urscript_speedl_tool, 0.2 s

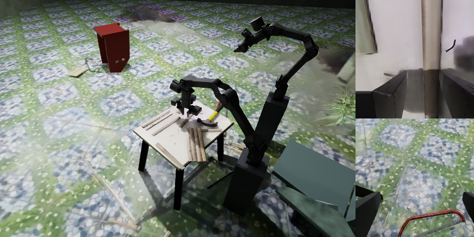R 404 573 1334, -66 65 39, 50 -1 87, 86. L 49 826 945, 1 100 4, 82 1 -57, 33. Camera 862, 0 67 74, 100 0 0

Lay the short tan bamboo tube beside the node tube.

speedl(in_tool([0.000, 0.000, 0.000, 0.00, 0.00, 0.00]), a=5) # right
rq_move(0) # right
speedl(in_tool([0.078, 0.037, 0.007, -0.05, -0.15, -0.13]), a=5) # left
rq_move(156) # left
